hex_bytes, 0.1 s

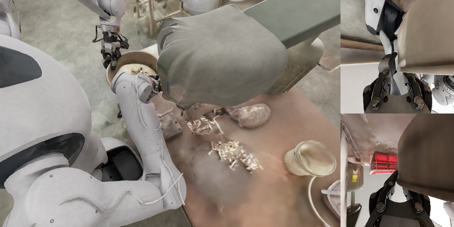R -52 622 442, 26 75 61, -88 -7 47, 6. L -265 630 530, -12 79 -60, 94 -10 -33, 6. Camera 771, 0 90 43, 100 0 0

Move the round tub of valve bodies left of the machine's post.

7C27F38318217E881DFFF8598197C48167F3825FFF
